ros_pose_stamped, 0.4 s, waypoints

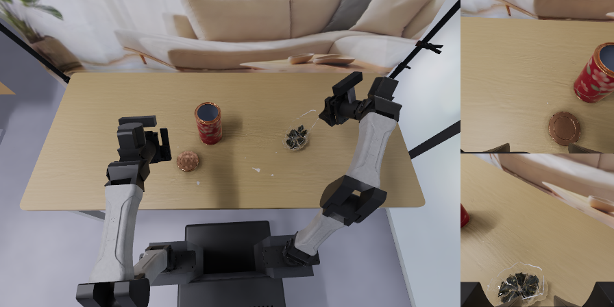R 448 -363 230, 68 40 -61, 55 -83 6, 40. L 336 230 215, 74 3 -67, 3 -100 -1, 74. Camera -6 5 905, 42 -3 -91, -5 -100 1
right_pose: {position: {x: 0.4475, y: -0.3628, z: 0.2297}, orientation: {x: -0.856, y: -0.272, z: -0.429, w: 0.099}}
right_gripper: {position: 0.0397}
left_pose: {position: {x: 0.3362, y: 0.2298, z: 0.2151}, orientation: {x: -0.913, y: -0.014, z: -0.407, w: 0.009}}
left_gripper: {position: 0.0740}

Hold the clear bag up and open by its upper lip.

right_pose: {position: {x: 0.4433, y: -0.3659, z: 0.2236}, orientation: {x: -0.856, y: -0.274, z: -0.427, w: 0.102}}
left_pose: {position: {x: 0.3361, y: 0.2298, z: 0.2148}, orientation: {x: -0.913, y: -0.014, z: -0.407, w: 0.009}}
